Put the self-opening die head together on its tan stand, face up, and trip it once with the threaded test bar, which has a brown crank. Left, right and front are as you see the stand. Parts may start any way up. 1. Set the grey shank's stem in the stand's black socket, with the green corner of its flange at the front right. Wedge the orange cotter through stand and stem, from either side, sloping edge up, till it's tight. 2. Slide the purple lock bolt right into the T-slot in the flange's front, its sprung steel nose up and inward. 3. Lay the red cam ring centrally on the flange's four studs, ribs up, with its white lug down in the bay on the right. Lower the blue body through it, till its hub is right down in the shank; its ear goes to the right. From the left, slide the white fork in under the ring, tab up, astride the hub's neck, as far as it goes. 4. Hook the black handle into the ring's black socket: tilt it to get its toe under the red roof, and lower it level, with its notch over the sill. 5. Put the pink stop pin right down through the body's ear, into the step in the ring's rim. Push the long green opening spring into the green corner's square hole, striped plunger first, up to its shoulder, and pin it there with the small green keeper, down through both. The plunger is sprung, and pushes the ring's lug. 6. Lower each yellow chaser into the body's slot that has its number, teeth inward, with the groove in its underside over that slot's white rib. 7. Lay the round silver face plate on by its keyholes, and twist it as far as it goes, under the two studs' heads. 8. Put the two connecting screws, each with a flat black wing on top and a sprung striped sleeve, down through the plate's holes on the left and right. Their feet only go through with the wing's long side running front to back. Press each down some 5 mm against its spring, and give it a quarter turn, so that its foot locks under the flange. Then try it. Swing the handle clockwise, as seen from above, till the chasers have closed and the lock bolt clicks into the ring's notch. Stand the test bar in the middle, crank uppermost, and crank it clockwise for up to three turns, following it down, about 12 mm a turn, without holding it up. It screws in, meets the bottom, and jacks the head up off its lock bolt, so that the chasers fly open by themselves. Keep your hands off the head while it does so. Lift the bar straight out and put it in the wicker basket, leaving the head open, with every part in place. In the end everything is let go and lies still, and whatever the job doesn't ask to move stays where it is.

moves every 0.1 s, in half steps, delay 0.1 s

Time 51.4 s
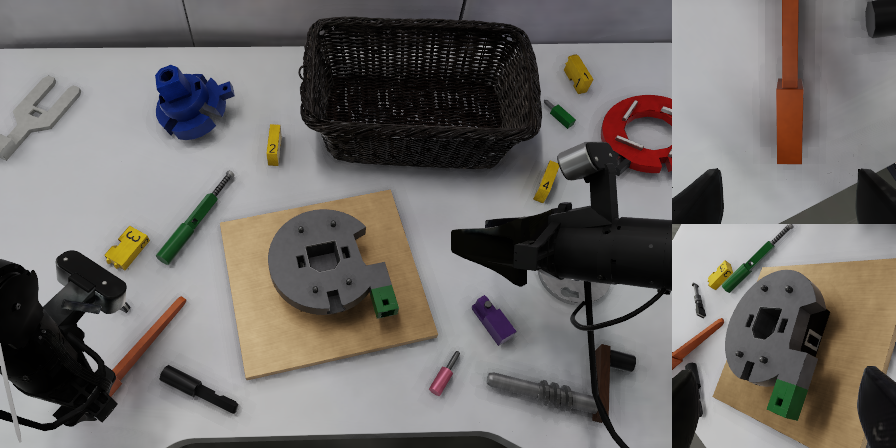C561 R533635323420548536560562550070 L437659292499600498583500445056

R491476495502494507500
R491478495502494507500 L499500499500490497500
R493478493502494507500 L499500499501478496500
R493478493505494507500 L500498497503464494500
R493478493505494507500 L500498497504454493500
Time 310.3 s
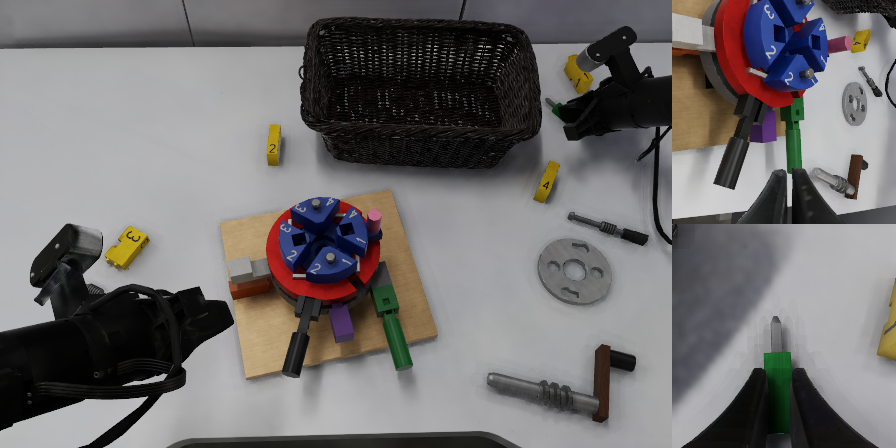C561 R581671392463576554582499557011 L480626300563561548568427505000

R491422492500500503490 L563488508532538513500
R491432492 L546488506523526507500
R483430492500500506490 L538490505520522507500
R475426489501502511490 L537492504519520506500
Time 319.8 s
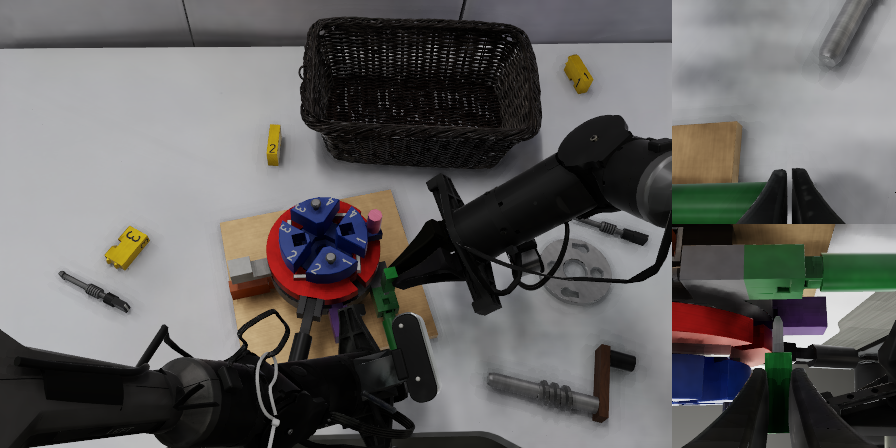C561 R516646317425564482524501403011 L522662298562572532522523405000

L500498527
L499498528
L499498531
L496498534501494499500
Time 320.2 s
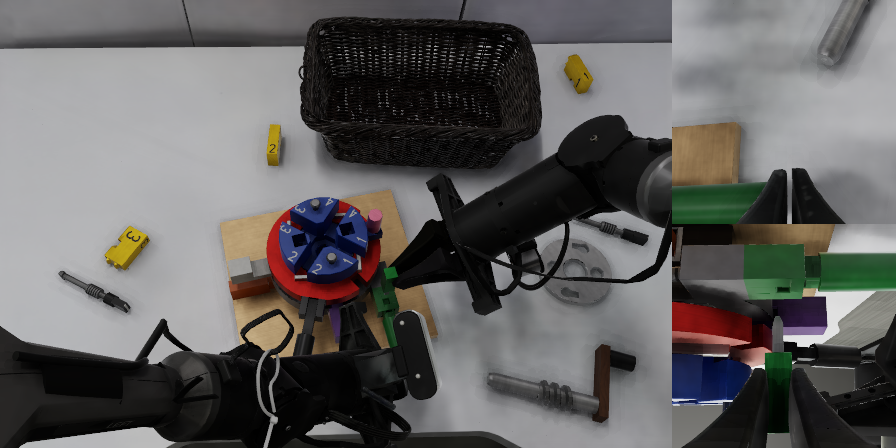C561 R516646317425564482524501403011 L522662298562572530520523405000

L496498537501494499500
L498496536501492499500
L499496531503492497500
L500496530503492497500
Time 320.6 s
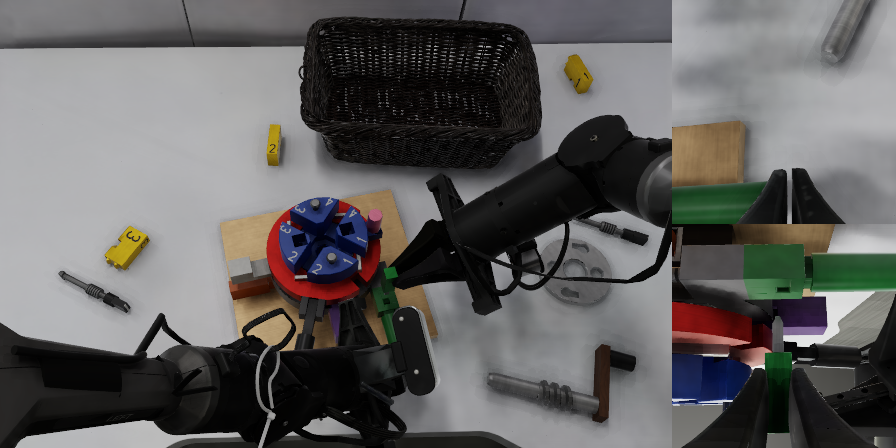C561 R516646317425564482524501403011 L521662299562573530520523405000

L500496530501492496500
L500496530501492496500
L500496530501492496500
L500496530503492497500
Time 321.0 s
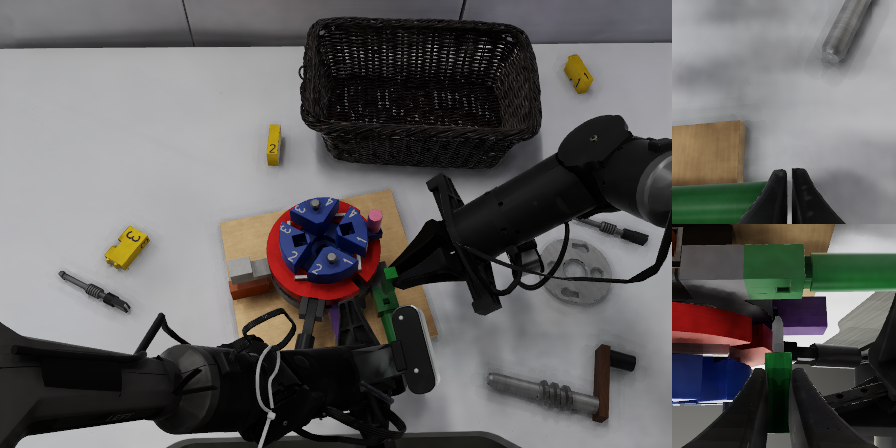C561 R516646317425564482524501403011 L521662299562573530520522405000

L500496530503492497500
L500496530503492497500
L499496528503492497500
L499496528503492497500
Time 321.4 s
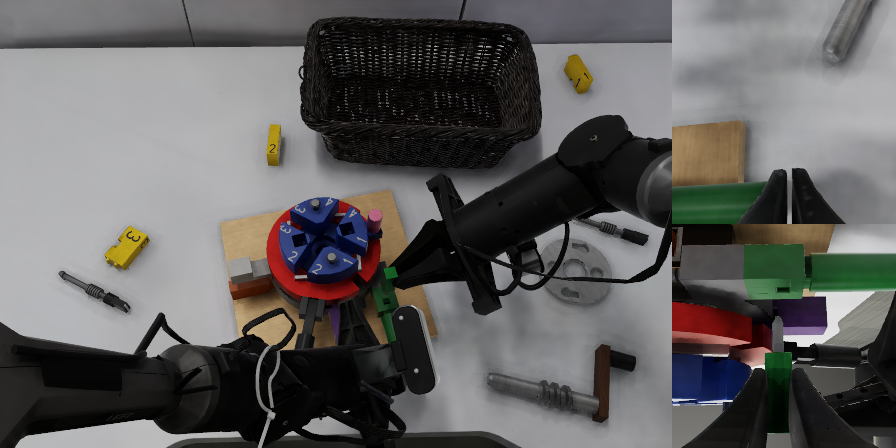C561 R516646317425564482524501403011 L521662299562573530520523405000

L500496530503492497500
L501496528501492496500
L500496530501492496500
L499496531501492496500
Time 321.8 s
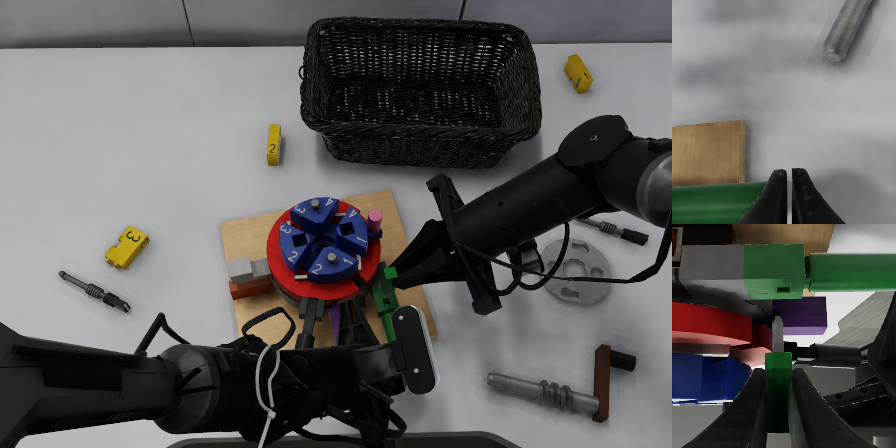C561 R516646317425564482524501403011 L521662299562573530520522405000

L499496531503492497500
L499496534503492497500
L499496534503492497500
L498496536503492497500
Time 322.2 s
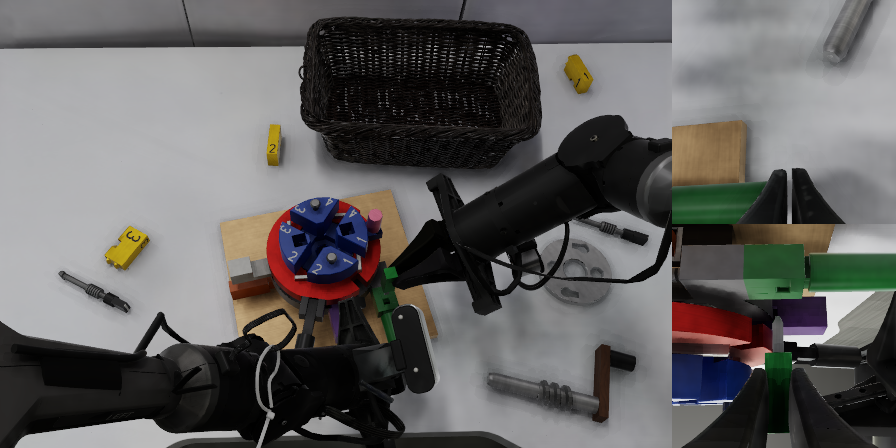C561 R516646317425564482524501403011 L521662300562573530520523405000

L499496534503492497500
L497496533503492497500
L499496531503492497500
L499496531503492497500
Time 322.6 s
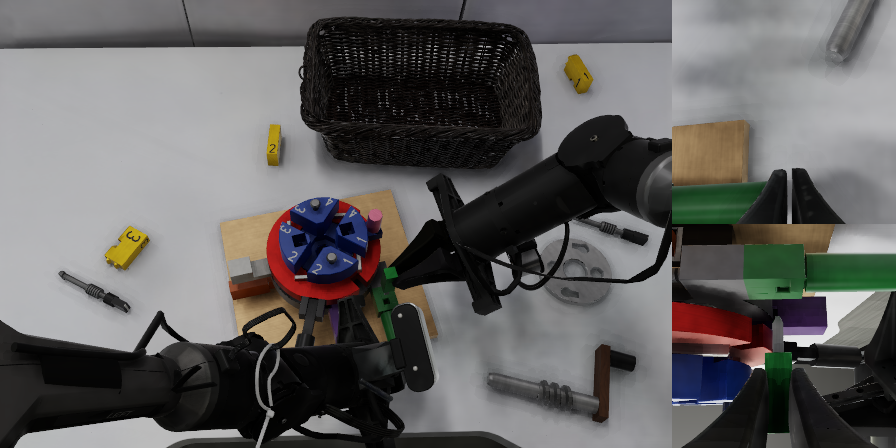C561 R516646317425564482524501403011 L521662300562573530520523405000

L499496531503492497500
L499496531501492496500
L499496531501492496500
L499496531501492496500
L499496531503492497500
L499496531503492497500
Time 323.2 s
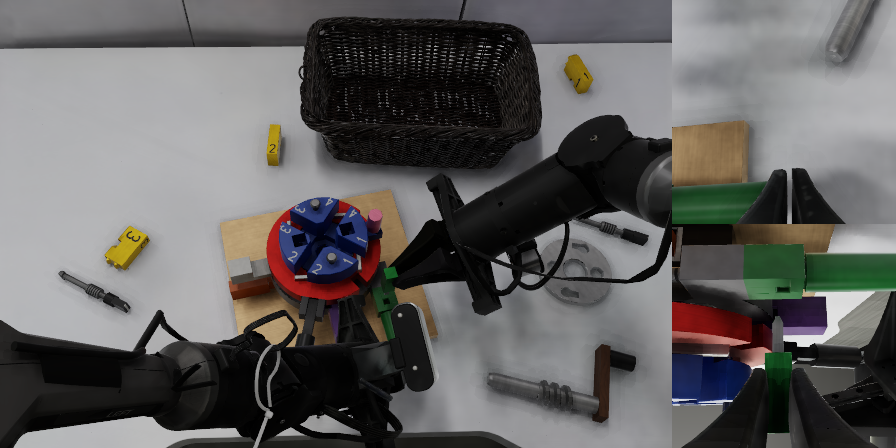C561 R516646317425564482524501403011 L521662300562573530519523405000

L499496531503492497500
L499496531503492497500
L499496531503492497500
R503504497 L499496531501492496500
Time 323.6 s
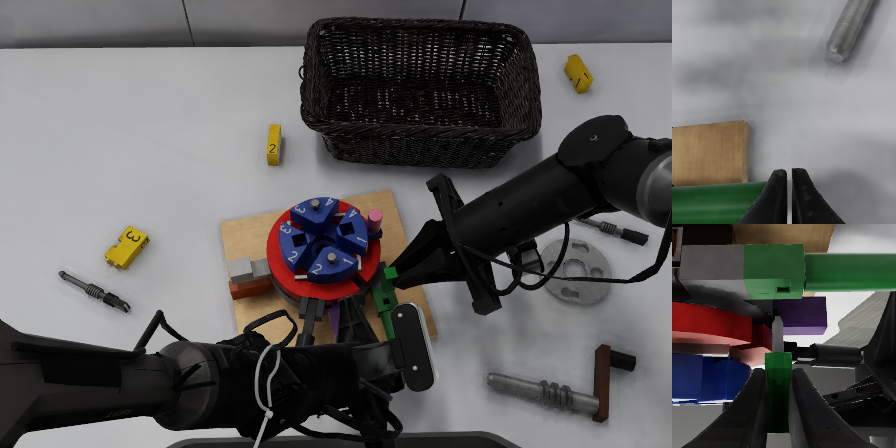C561 R516646317425564482524501403011 L521662300562573530519523405000

R506508497 L499496531501490496500
R504514498 L499496531501490496500
R504516498 L499496531503492497500
R503518500 L499496531503492497500
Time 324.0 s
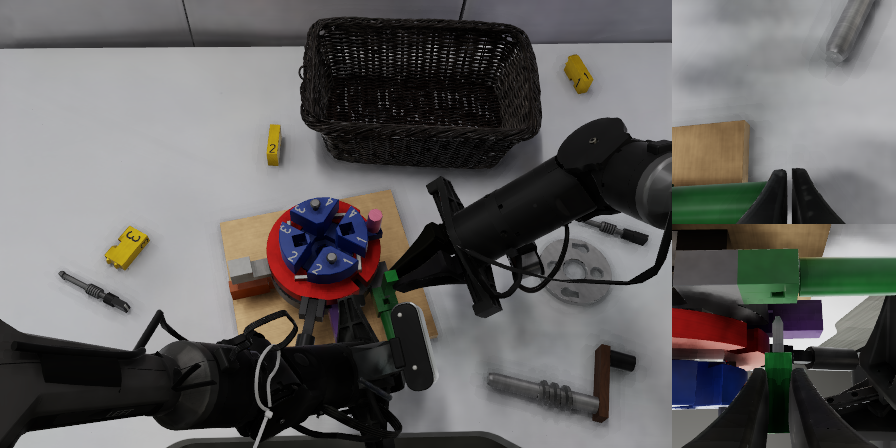C561 R516648316426564481525500403011 L521662300562573530519523405000

R501518501 L499496531503492497500
R502518504 L499496531501490496500
R502518507 L499496531501490496500
R502514507 L499496531501490496500
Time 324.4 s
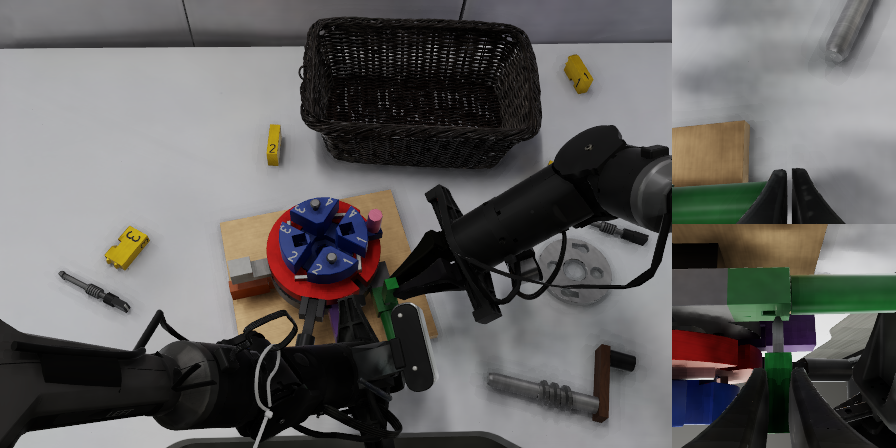C561 R516650315426564480526500403011 L521662300562573530519523405000

R502510507 L499496531503492497500
R502510507 L499496531503492497500
R503510506 L499496531501490496500
R503508506 L499496531501490496500
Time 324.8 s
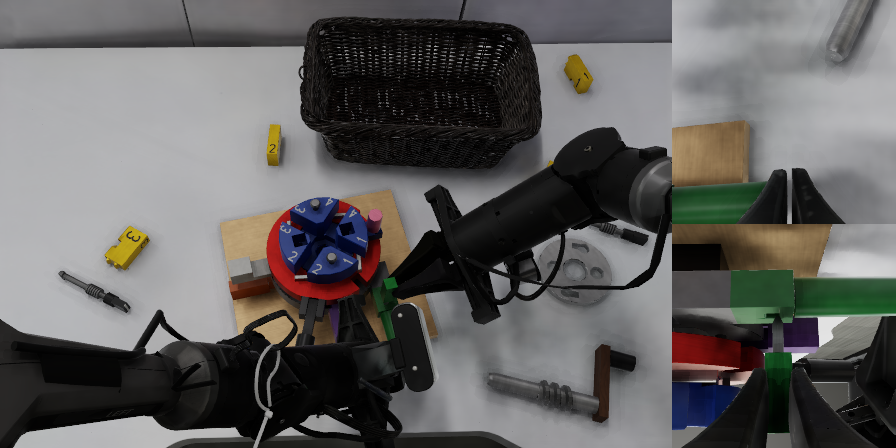C561 R516650316425564481525501403011 L521662300562573530519523405000

R501506501 L499496531501490496500
L499496531501492496500
L499496531501492496500
L499496531501490496500
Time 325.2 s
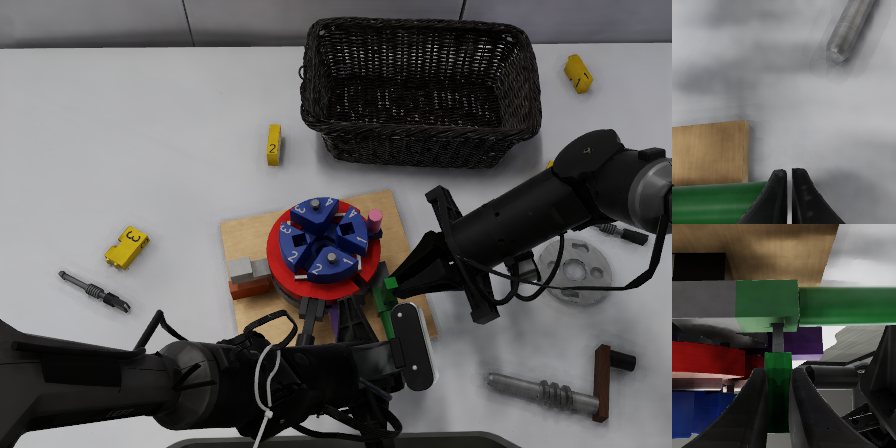C561 R516651316426564482524501403011 L521662300562573530519523405000

L499496531503492497500
L499496531503492497500
L499496531503492497500
L500496530503490497500
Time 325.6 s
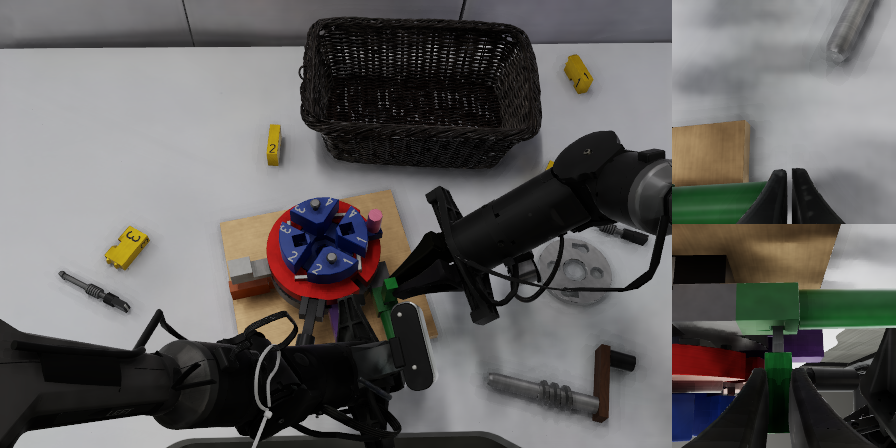C561 R516651316426564482524501403011 L521662300562573530519523405000

L499496531503490497500
L500496530501490496500
L500496530501492496500
L500496530501492496500
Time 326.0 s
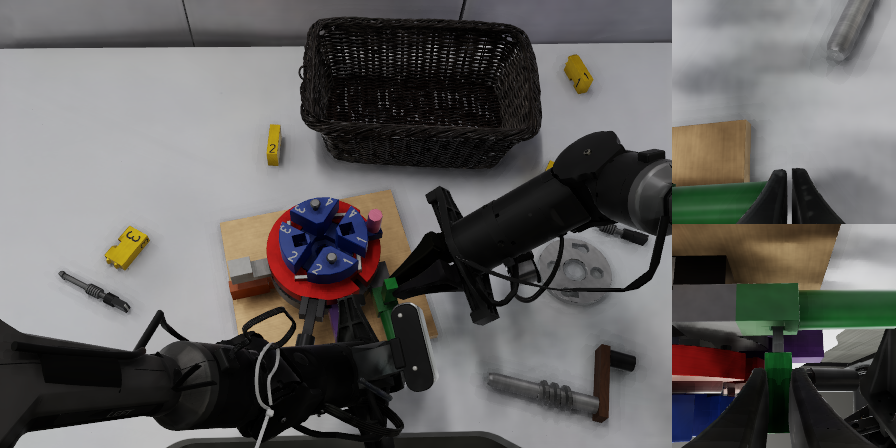C561 R516651316426564482524501403011 L521662300562573530520523405000

L500496530501492496500
L500496530503492497500
L499496531503492497500
L499496531503492497500
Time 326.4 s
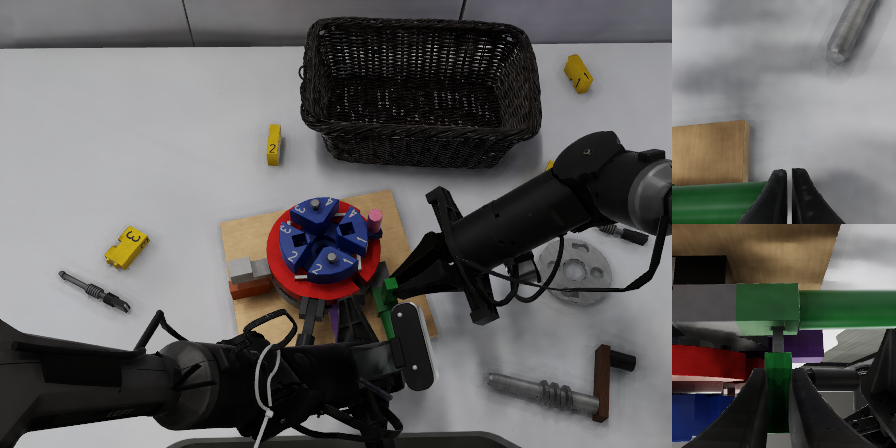C561 R516651316426564482524501403011 L521662300562573530520523405000

L500496530501492496500
L500496530501492496500
R500506500 L499496531501492496500
R499512501 L499496531503492497500
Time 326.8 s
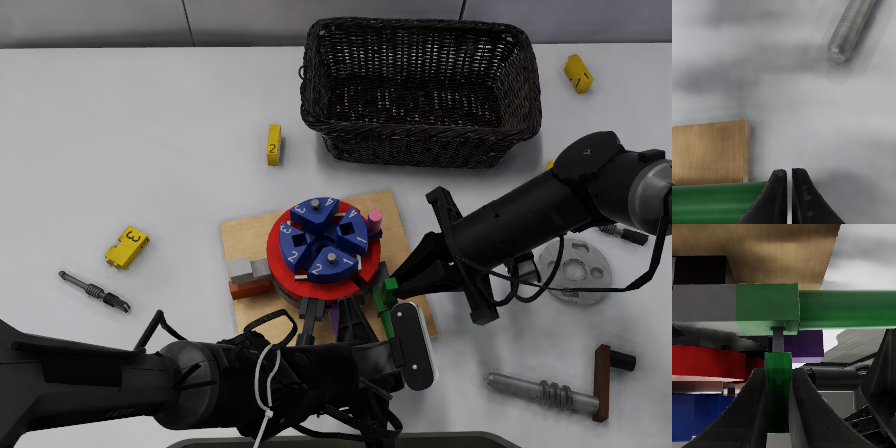C561 R516651316425564482524501403011 L521662300562573530520522405000

R499516501 L499496531503492497500
R500514503 L499496531503492497500
R500514503 L499496531503492497500
R499516501 L500496530503492497500
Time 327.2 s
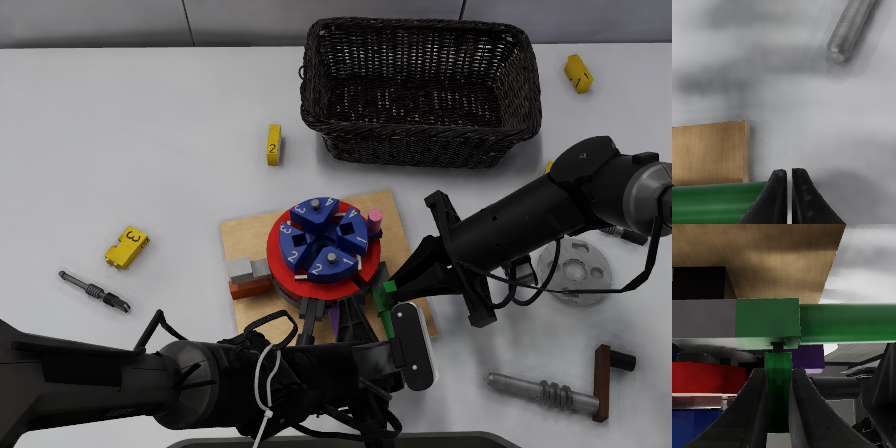C561 R516653316425564482524500403011 L521662300562573530519523405000

R499514501 L500496530501490496500
R500508503 L500496530501490496500
R500506503 L500496530501492496500
R501506501 L500496530503492497500
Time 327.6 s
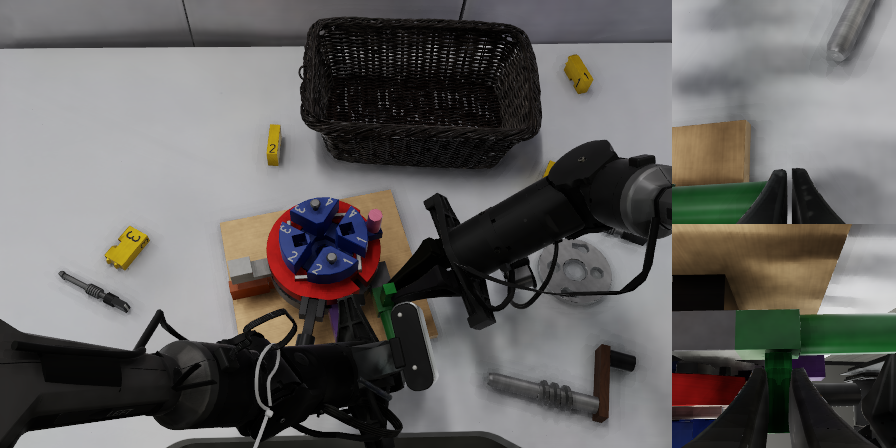C561 R516654316425564482524501403011 L521662300562573530520523405000

R500506500 L500496530501492496500
R499506501 L500496530503492497500
R499506501 L500496530503492497500
R500506503 L500496530503492497500
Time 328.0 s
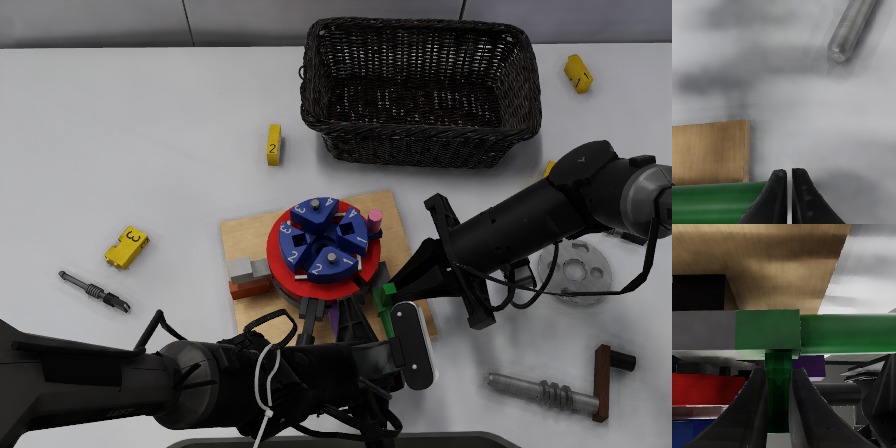C561 R516654316425564482524501403011 L521662300562573530520523405000

R500506503 L500496530503492497500
R500506503 L500496530501492496500
R500506503 L500496530501492496500
R500506503 L500496530501492496500
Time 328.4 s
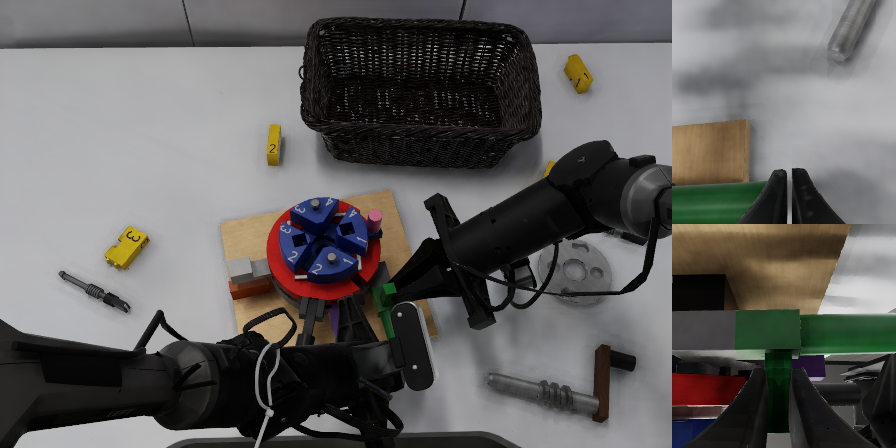C561 R516654316425564482524501403011 L521662300562573530520522405000

R501506501 L500496530503492497500
R501504501 L500496530503492497500
R501504501 L500496530503494497500
R499504501 L500496530503492497500
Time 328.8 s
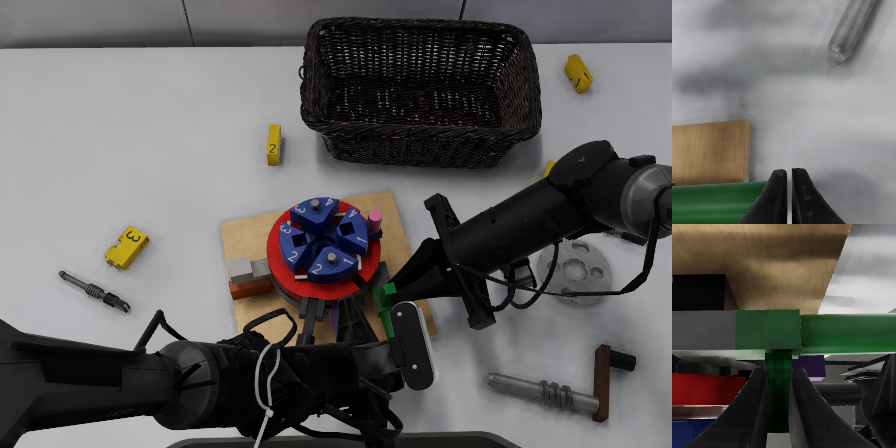C561 R516654316425564482524501403011 L521662300562573530520523405000

R499504501 L500496530503492497500
R501504501500502500528 L500496530503492497500
R500504503500502500528 L500496530501492496500
R501504501500502500521 L500496530501492496500
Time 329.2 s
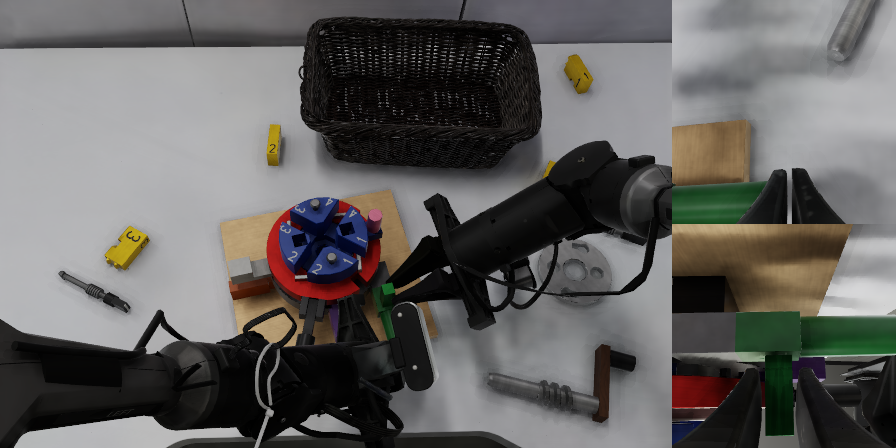C561 R516656316425564482524500403036 L521662300562573530520523405000

L500496530501492496500
R499494501 L500496530503492497500
R499494501 L499496531503492497500
R499494501 L499496531503492497500
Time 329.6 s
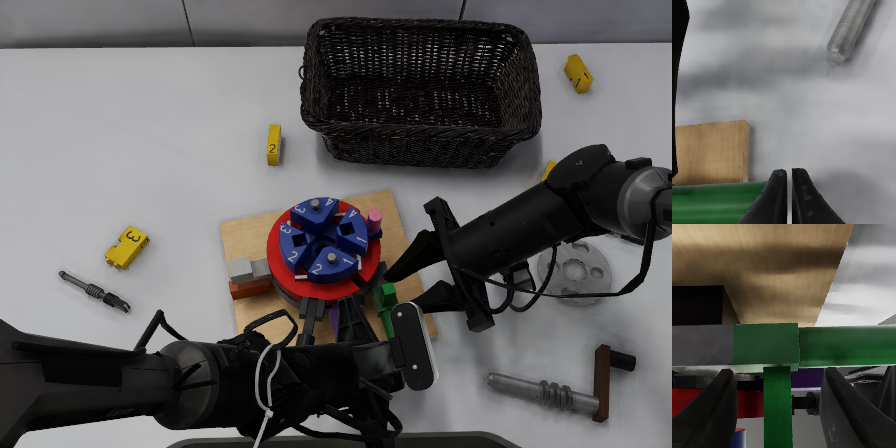C561 R516656316425564482524500403037 L521662300562573530520523405000

R509486505 L503496524503492497500
R519476506 L507494517501492496500
R535462512504500501500 L509494511503494494500
R546446517508498500500 L510494507503494494500
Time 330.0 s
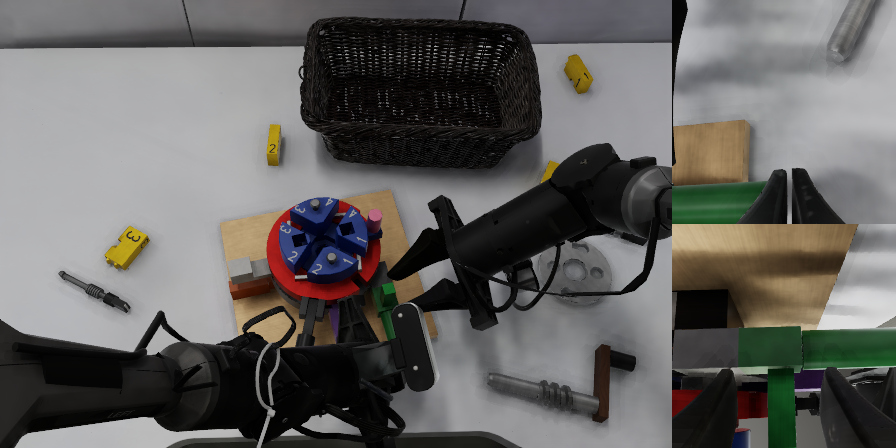C561 R519655317425564482523500403037 L521662300562573531520523405000

R546442536524492500500 L514494494503494494500
R541446550538488499500 L515494481501496496500
R533452559548484498500 L510492474500494497500
R529456561552484496500 L501492469496492499500
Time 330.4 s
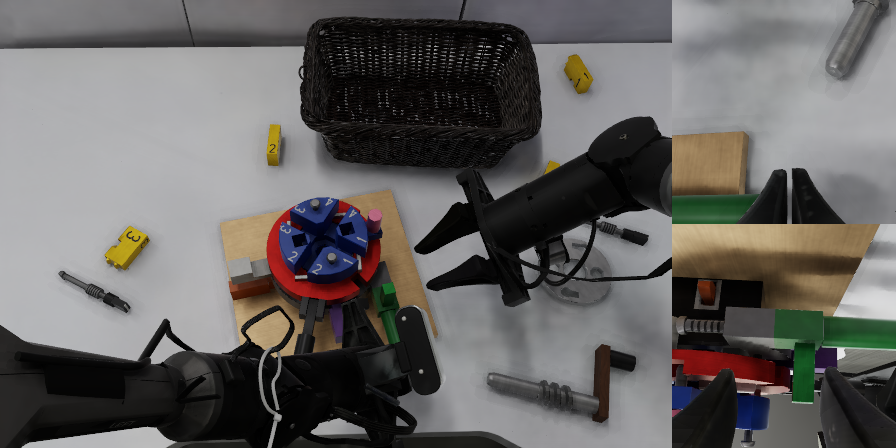C561 R525649324426567489526513404037 L523661298563571532523523405000

R526456561551484495500 L481474497488484495500
R526458561551486495500 L466456526482476490500
R522462550542490495500 L465456533480478490500
R522462547541490494500 L458456538478476488500
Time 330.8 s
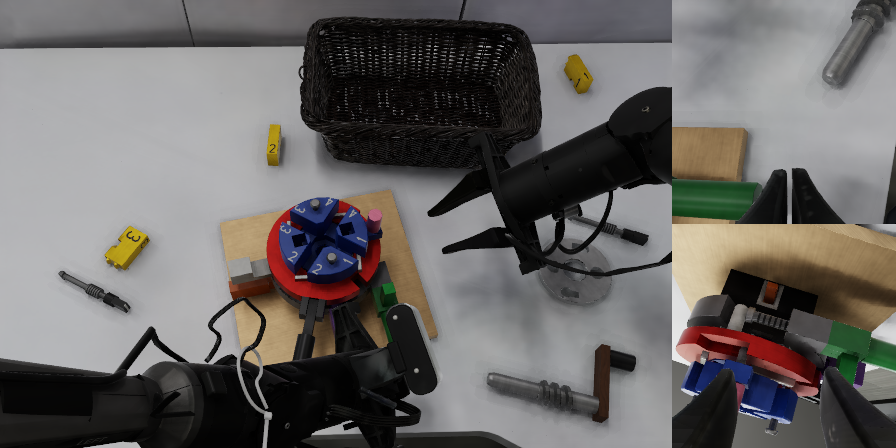C561 R529646332428569499534534412037 L520654299563570534533517407000

R522460547539490492500 L454456539477476487500
R524460548539490492500 L453454541477476484500
R524458548539490492500 L450450538477476484500
R527456548541492491500 L448448534476478481500
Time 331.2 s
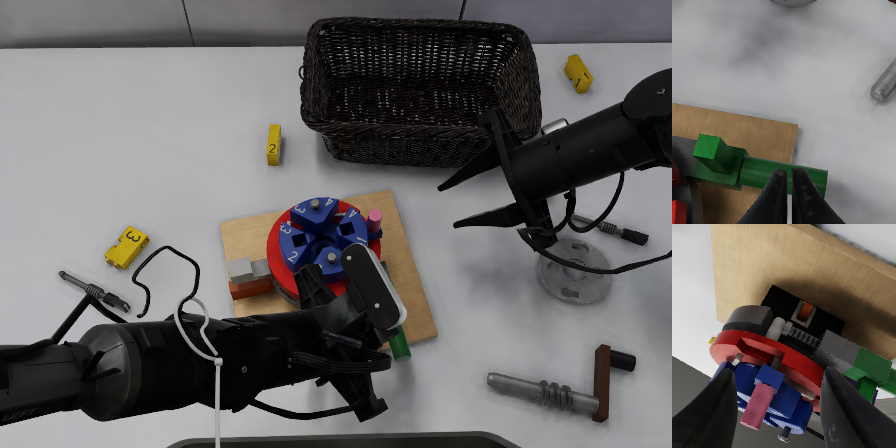C561 R532643338430571506540547421037 L513646306563569536546504411000

R527454548541492491500 L446444532479480481500
R528452550542492489500 L445444528481482480500
R528450550542490489500 L442444523481482480500
R529450548543490488500 L440446519481482480500
